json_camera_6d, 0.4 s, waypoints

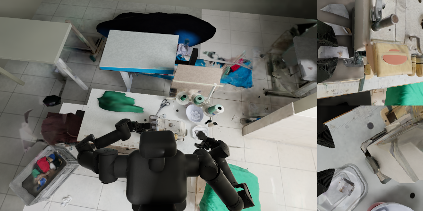R 321 297 1289, -26 12 96, 63 -73 26, 42. L -59 229 1325, 54 34 77, -9 93 -35, 22. Camera 1451, -1 -34 -94
{"right": {"position": [0.321, 0.297, 1.289], "rotation": [-0.734, -0.668, -0.121, 0.625, -0.735, 0.262], "gripper": 0.042}, "left": {"position": [-0.059, 0.229, 1.325], "rotation": [0.834, -0.116, -0.539, -0.094, 0.933, -0.347], "gripper": 0.022}}

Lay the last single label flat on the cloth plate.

{"right": {"position": [0.321, 0.297, 1.289], "rotation": [-0.735, -0.668, -0.122, 0.625, -0.735, 0.263], "gripper": 0.043}, "left": {"position": [-0.059, 0.222, 1.337], "rotation": [0.831, -0.120, -0.543, -0.091, 0.934, -0.346], "gripper": 0.012}}
